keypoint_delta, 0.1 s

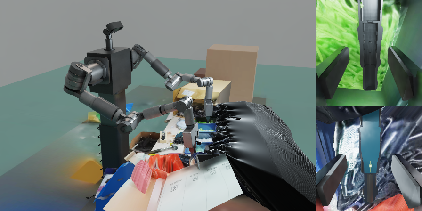R 192 787 1393, 15 99 -7, -36 -1 -93, 44. L 352 825 1926, 0 100 0, -6 0 -100, 37. Camera 889, 0 34 94, 100 0 0

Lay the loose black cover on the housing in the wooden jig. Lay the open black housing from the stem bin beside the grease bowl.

R499511500498500496502500505 L498513498499500506498500497
